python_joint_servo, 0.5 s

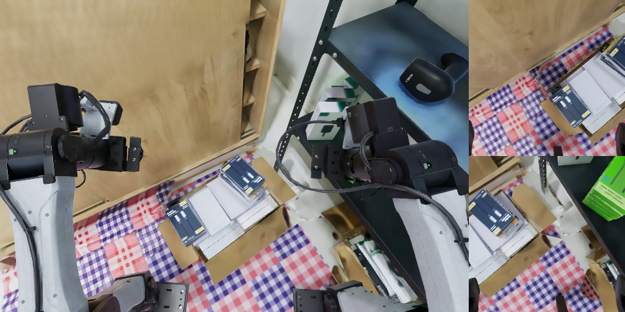R joints 17 77 99 -83 8 15, 277 -192 708, 49 1 -87, 0 -100 -1, 98. L joints 13 76 99 -84 7 12, 273 291 717, 51 -1 -86, -2 -100 -1, 98. Camera -8 31 1226, 49 1 -87, 4 -100 2
right.servo_j([0.292, 1.344, 1.726, -1.454, 0.136, 0.255])
right.gripper.move(0.098)
left.servo_j([0.222, 1.321, 1.734, -1.459, 0.120, 0.215])
left.gripper.move(0.098)

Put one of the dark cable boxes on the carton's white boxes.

right.servo_j([0.357, 1.268, 1.458, -1.196, 0.120, 0.214])
left.servo_j([0.130, 1.215, 1.466, -1.325, 0.039, 0.047])
